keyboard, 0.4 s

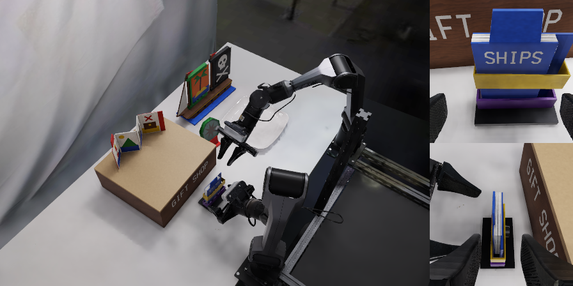R 34 983 694, -50 66 -57, -76 -1 65, 33. L 23 1081 603, -66 50 56, 65 0 76, 99. Camera 1158, 0 79 61, 100 0 0

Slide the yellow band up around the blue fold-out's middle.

R> a1 f1 s1
